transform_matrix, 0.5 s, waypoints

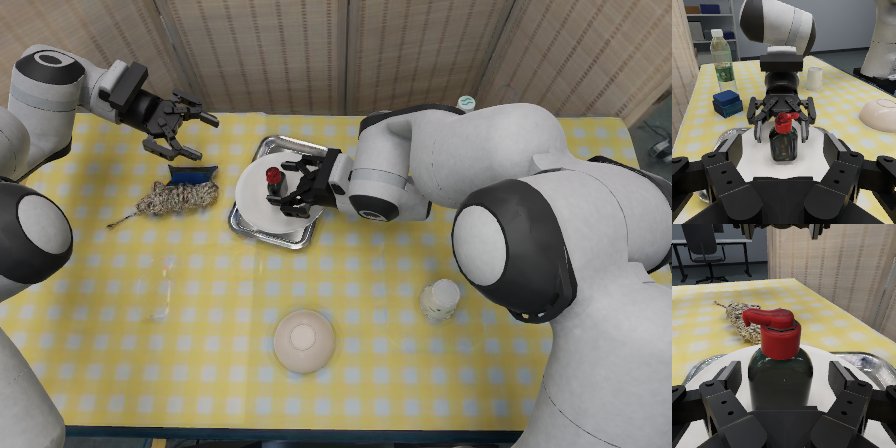R 586 88 69, 32 89 -32, 94 -34 0, 76. L 630 221 174, -32 -90 -31, -94 33 0, 72. Camera 126 -22 898, 40 -1 -92, -3 -100 0
right matrix: 0.110 0.942 0.318 0.586 0.302 -0.336 0.892 0.088 0.947 -0.002 -0.321 0.069; gripper: 0.076
left matrix: -0.101 -0.943 -0.316 0.630 -0.289 0.332 -0.898 0.221 0.952 0.001 -0.307 0.174; gripper: 0.072

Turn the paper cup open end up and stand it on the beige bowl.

right matrix: 0.109 0.943 0.315 0.559 0.287 -0.333 0.898 0.028 0.952 -0.008 -0.306 0.096; gripper: 0.085
left matrix: -0.102 -0.944 -0.315 0.630 -0.290 0.331 -0.898 0.221 0.952 0.000 -0.308 0.174
